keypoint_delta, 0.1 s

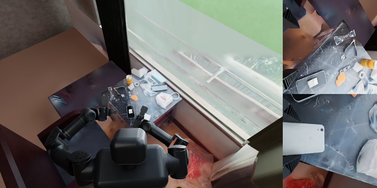R 20 1386 641, 20 87 44, 91 0 -41, 71. L -266 1263 679, 6 82 57, 99 0 -11, 87. Camera 1420, 0 83 55, 100 0 0

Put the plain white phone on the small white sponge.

R496483504505499494478500516 L500500500505500499496500500
